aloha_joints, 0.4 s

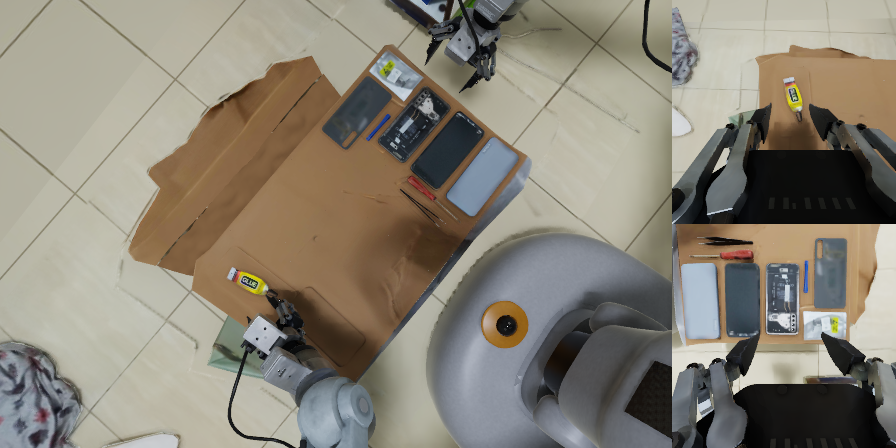R joints 24 25 -73 78 30 -9 -62, 488 -329 96, 5 40 -92, 99 -11 0, 83. L joints 134 41 -65 -110 -124 -7 -36, 537 235 90, 61 -5 -79, -8 -100 0, 52. Camera 476 66 966, 3 -5 -100, -83 -55 0
[2.333, 0.717, -1.141, -1.918, -2.156, -0.126, -0.628, 0.56, 0.422, 0.443, -1.281, 1.368, 0.520, -0.149, -1.081, 0.90]

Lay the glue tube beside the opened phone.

[2.438, 0.845, -1.235, -1.792, -2.314, -0.168, -0.702, 0.55, 0.428, 0.414, -1.248, 1.350, 0.505, -0.129, -1.140, 0.91]
